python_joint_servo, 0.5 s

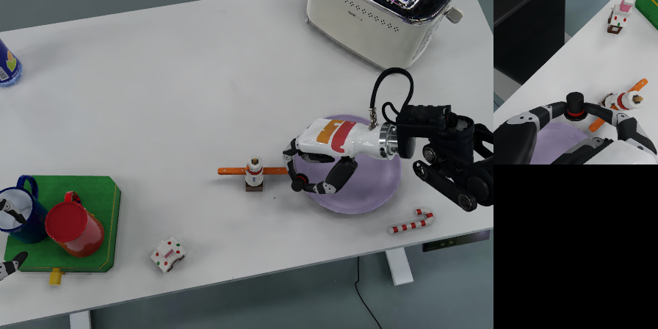R joints 81 -37 -22 65 -60 7 35, 423 -128 127, -35 52 -78, 75 66 10, 18, tips -8 111 203, -9 153 206, -16 119 145, -37 124 145, -55 128 144. L joints -44 75 -19 -88 68 -2 -24, 393 308 184, -5 -62 -78, 98 -19 8, 45, tips -16 111 185, -12 184 187, 1 134 131, 21 141 129, 39 150 128. Camera 148 9 948, 37 -7 -93, -18 -98 0
right.servo_j([1.405, -0.644, -0.388, 1.131, -1.049, 0.129, 0.605])
right.gripper.move(0.018)
right.move_thumb(-0.008, 0.111, 0.203)
right.move_index(-0.009, 0.153, 0.206)
right.move_middle(-0.016, 0.119, 0.145)
right.move_ring(-0.037, 0.124, 0.145)
right.move_little(-0.055, 0.128, 0.144)
left.servo_j([-0.768, 1.316, -0.334, -1.543, 1.191, -0.029, -0.417])
left.gripper.move(0.045)
left.move_thumb(-0.016, 0.111, 0.185)
left.move_index(-0.012, 0.184, 0.187)
left.move_middle(0.001, 0.134, 0.131)
left.move_ring(0.021, 0.141, 0.129)
left.move_little(0.039, 0.150, 0.128)

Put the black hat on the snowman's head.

right.servo_j([1.242, -0.601, -0.208, 1.059, -0.819, 0.250, 0.570])
right.gripper.move(0.000)
left.gripper.move(0.050)
left.move_thumb(-0.016, 0.112, 0.185)
